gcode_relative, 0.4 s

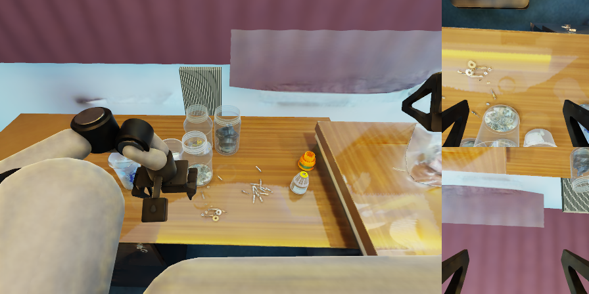R 320 -256 449, 78 -4 -62, 2 100 -4, 89. L 347 177 175, -1 -2 -100, -2 100 -2, 89. Base. Camera 64 58 628, 70 0 -71, -1 -100 0

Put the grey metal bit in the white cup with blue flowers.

T2 G91 G1 X0.0 Y0.0 Z0.0 A0.0 B0.0 C0.0 S90.0
M100 (base) 18.3 -7.2 0.1
